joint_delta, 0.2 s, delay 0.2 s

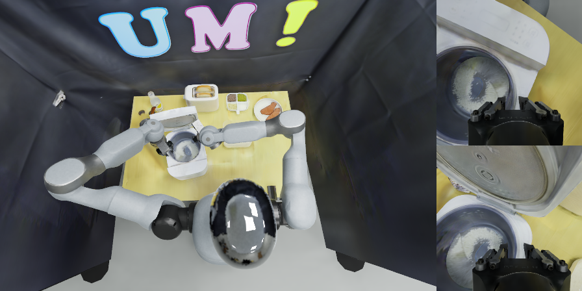R joints 20 83 -72 99 136 -24 61, 450 168 188, 39 29 -87, 59 -81 0, 29. L joints 110 26 -51 -115 -4 -15 62, 343 323 178, -6 -4 -100, -58 81 0, 25. Camera 12 42 1250, 33 0 -94, -3 -100 -1

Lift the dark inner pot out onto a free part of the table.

R487503489485482502487499 L517505499506508503487501
